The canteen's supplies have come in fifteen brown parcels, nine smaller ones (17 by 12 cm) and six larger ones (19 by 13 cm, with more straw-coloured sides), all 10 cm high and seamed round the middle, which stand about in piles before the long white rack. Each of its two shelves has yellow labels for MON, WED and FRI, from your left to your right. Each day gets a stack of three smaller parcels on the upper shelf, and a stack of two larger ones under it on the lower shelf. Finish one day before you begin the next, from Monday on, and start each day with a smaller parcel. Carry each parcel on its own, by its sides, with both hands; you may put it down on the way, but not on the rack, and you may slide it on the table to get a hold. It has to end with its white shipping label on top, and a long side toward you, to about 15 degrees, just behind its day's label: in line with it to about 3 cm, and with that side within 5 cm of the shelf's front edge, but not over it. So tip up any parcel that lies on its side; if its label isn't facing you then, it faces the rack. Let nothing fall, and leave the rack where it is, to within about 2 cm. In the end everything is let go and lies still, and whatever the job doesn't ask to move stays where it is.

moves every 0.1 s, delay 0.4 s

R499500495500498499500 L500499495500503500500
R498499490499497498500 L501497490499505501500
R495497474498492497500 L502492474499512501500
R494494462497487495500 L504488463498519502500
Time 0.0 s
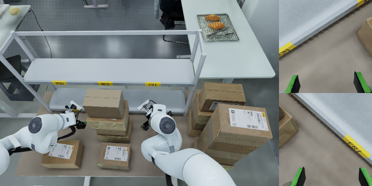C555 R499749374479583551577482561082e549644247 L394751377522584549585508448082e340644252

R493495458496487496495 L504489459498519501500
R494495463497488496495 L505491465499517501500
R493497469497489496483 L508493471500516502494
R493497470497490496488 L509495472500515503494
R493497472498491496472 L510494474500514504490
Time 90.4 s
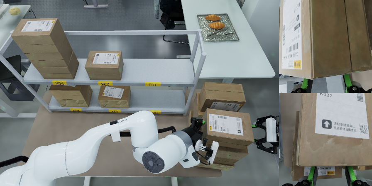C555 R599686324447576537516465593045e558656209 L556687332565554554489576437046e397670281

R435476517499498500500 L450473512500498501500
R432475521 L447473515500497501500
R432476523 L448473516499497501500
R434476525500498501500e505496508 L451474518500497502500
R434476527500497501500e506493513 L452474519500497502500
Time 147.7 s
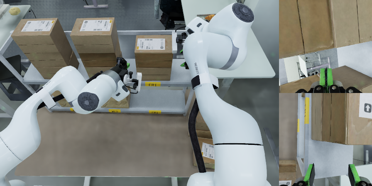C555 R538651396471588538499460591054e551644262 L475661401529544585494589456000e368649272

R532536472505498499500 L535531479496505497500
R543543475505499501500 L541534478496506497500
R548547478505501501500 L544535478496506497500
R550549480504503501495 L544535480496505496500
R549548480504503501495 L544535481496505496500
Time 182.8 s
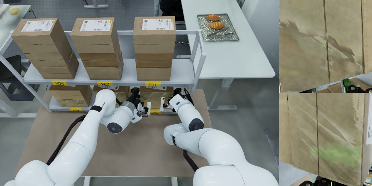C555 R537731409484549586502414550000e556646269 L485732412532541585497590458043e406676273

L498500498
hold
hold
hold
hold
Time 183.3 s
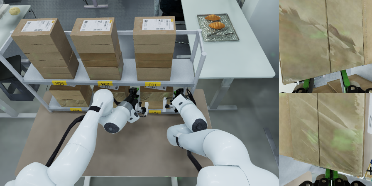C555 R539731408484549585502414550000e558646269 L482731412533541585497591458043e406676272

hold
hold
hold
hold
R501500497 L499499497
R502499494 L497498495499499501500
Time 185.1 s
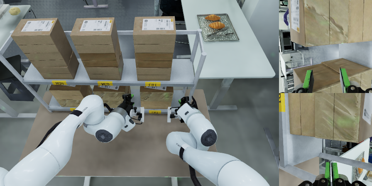C555 R544723388484554583499416554006e566646240 L475720392528550582504585447043e385656262

R500487494501501501532 L501487493500499500513
R499487494501501500526 L502488494500499500508
R499487495501501501534 L504487495500500501513
R499486495501501501526 L503486497501501501507
R498486496501501501529 L503486498502501502510
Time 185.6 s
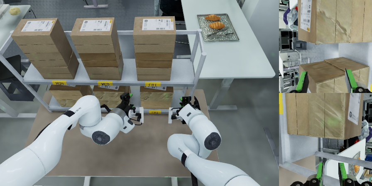C555 R543714383483551584499415552031e566649229 L475712386529550581507584446060e377651261

R499487497500501501521 L503487499504502503505
R499486500500501501516 L502487502506503503506
R499484502500501501508 L501486505507504503500
R499487504 L501488507507504503500
R500491506499501501500 L501490508507503502500
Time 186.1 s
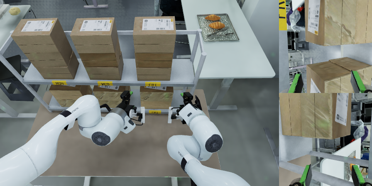C555 R542707381483549586501413550067e564650223 L477707384529549582504585448076e374650261

R500496504 L500495505504502501500
R500500503 L501498502
R500502501
hold
hold
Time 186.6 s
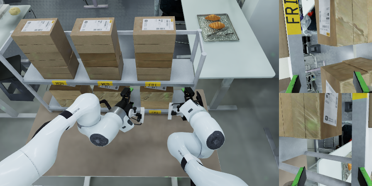C555 R542700383483549586503413550080e562651220 L477701387532541585497591458080e376650259

hold
hold
hold
hold
hold
hold
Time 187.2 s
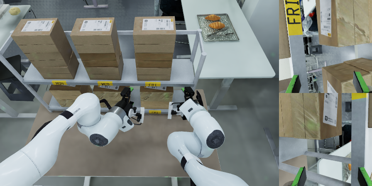C555 R542701383484549586503413550080e562651220 L477701387533541585497591458080e376651258

hold
hold
hold
hold
hold
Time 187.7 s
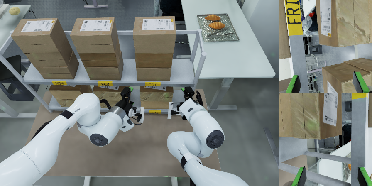C555 R542701383484549586503413550080e562651221 L478701387532541585497591458080e376651259

hold
hold
hold
hold
hold
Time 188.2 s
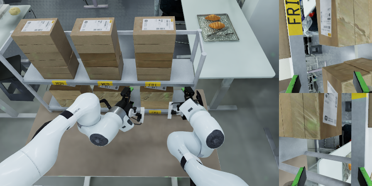C555 R542701383484549586503413550080e562651221 L478701387532541585497591458080e376651259

done
